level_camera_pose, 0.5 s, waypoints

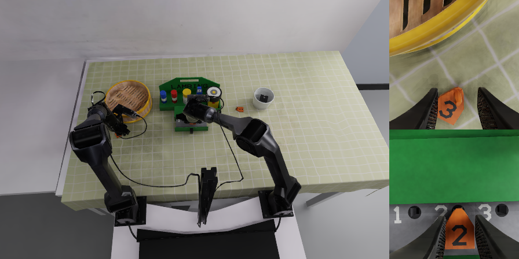R -8 938 572, -1 93 36, 100 0 3, 27. L -341 969 527, 9 99 14, 87 -1 -49, 36. Camera 991, 0 88 48, 100 0 0
R498734393499593536600500503027 L415742382509599514587499451036

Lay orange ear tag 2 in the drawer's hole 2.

R498735393499594535600500503050 L415742382509598515587500451000
